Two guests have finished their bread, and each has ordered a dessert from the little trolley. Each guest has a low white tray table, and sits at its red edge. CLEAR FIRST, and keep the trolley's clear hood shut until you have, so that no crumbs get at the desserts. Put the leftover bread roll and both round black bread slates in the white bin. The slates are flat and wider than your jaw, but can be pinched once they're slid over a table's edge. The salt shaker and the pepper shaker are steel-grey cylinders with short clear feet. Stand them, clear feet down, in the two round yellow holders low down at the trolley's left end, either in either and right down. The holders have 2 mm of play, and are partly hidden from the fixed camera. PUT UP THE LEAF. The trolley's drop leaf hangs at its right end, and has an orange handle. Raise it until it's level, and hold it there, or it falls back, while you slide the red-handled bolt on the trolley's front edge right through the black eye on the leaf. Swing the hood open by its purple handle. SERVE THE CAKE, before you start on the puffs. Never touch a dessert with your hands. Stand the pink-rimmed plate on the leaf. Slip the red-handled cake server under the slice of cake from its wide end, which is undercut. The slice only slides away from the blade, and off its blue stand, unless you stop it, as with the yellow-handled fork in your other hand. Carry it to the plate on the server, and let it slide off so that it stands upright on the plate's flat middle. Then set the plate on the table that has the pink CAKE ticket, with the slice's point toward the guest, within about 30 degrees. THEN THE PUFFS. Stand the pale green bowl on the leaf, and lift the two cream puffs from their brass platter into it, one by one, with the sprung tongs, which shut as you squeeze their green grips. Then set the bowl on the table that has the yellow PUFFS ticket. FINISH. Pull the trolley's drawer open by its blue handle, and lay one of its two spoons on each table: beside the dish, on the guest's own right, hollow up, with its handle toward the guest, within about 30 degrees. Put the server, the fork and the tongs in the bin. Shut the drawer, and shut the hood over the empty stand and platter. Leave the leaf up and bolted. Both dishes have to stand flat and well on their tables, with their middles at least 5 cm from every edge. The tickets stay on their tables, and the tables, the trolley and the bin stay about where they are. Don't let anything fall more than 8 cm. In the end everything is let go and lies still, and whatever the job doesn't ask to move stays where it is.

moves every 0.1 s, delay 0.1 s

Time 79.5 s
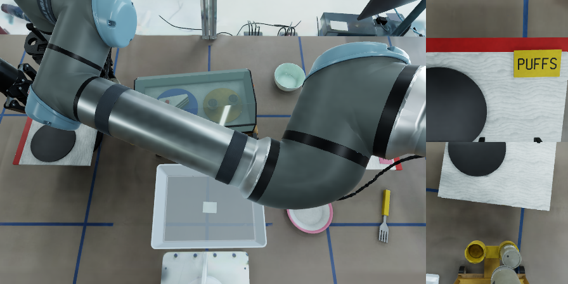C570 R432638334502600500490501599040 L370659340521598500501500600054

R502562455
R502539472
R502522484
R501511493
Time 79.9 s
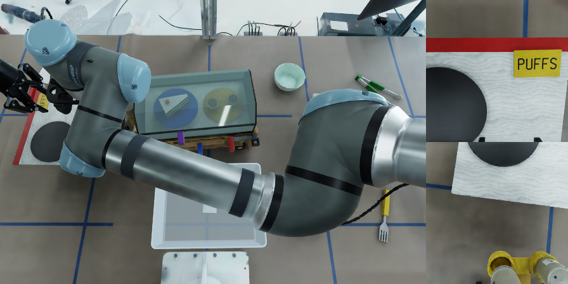C570 R432655322500600500490500599040 L370659340521598500501500600054

R501506497
R501503499
R501502500
hold
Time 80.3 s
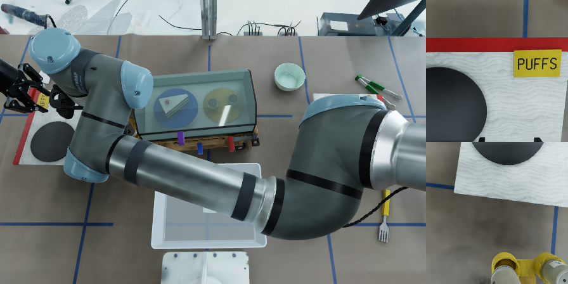C570 R432657321500600500490500599040 L370659340521598500501500600054

hold
hold
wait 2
L499506500500500503460
L499512500500500507460
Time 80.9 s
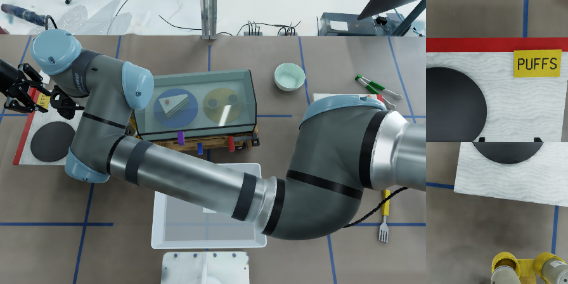C570 R432658321500600500490500599040 L370659340521598500501500600054

L499518500500500510460
L500521500500501512490
R500502499505500500490 L501523500500501512460
R499505498510500501490 L501523499500501512474
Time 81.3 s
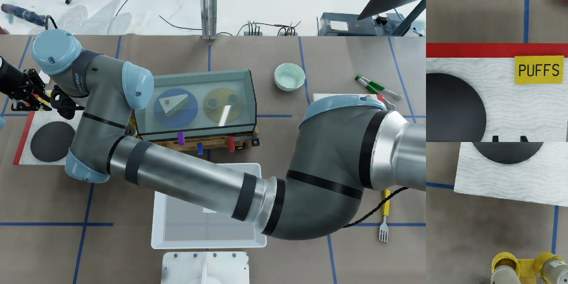C570 R432658321500600500490500599040 L369663340514599500501500600020

R499506498512500501490 L501520499500501510486
R499510495516500502490 L501520499500500509486
R499511495519500502490 L501520499500500508500
R498512494521500503490 L501521499500500506500
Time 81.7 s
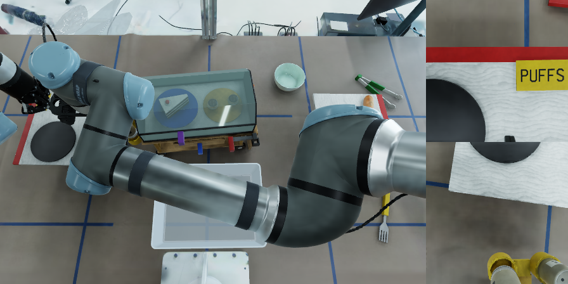C570 R432659321499599511490489599040 L369668340504600500501500600001

R498513494523500503490 L501522499500500505500
R498512495518500502490 L501520499500500503500
R499512496512500502490 L502517499
R500510497507500501490 L502514497
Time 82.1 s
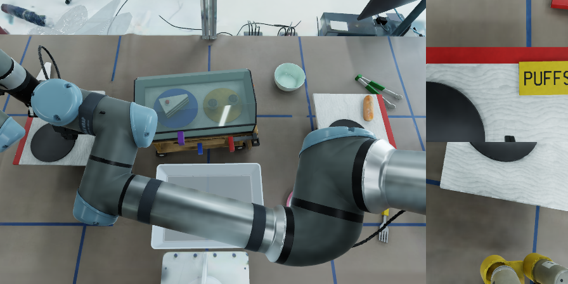C570 R432661320498596526490474596040 L369673339500600500501500600001

R500509497504500501490 L502511495
R500507496 L502508492
R500505495 L501506489
R500503495499500500490 L501504485
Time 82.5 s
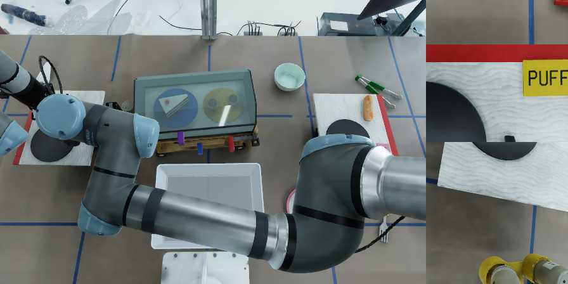C570 R432663319497595531490469595040 L369675339500600500501500600001

R500502495 L502501481
R500502496496500499490 L502500478
R500502497494500499490 L502500476
R500501498495500499490 L502500481
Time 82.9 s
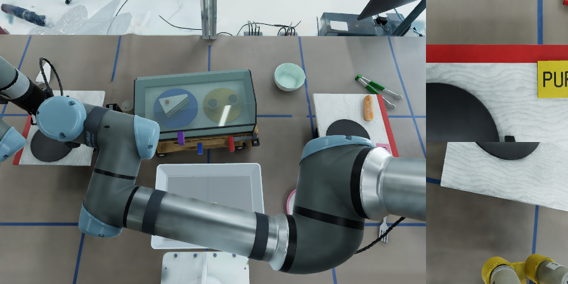C570 R432664318497595530490470595040 L369676334500600499501501600001

R500500501493500499490 L502500481
R500501501491500499490 L502500480
R500501502490500499490 L502500478
R499502503488500499490 L502500476
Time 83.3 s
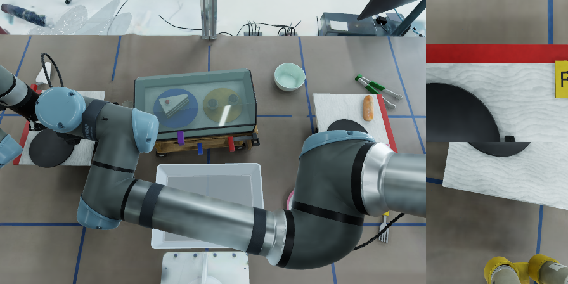C570 R432664319498597524490476596040 L369676330500600500501500600001

R499502502491500499490 L502500481
R499502502491500499490 L501500481
R499503502492500499490 L501499481
R499504502492500499490 L501499485
